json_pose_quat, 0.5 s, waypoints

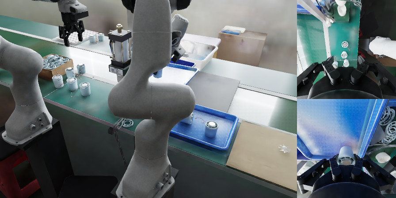R 557 -51 118, 0 38 -93, -100 1 1, 52. L 320 305 295, -4 0 -100, -100 1 4, 85. Camera -515 -587 744, 72 40 -57, 48 -88 -1
{"right": {"position": [0.557, -0.051, 0.118], "rotation": [0.134, -0.692, 0.696, 0.137], "gripper": 0.052}, "left": {"position": [0.320, 0.305, 0.295], "rotation": [0.014, 0.705, -0.709, -0.011], "gripper": 0.085}}

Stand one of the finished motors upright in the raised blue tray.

{"right": {"position": [0.556, -0.051, 0.106], "rotation": [0.136, -0.694, 0.694, 0.134], "gripper": 0.012}}
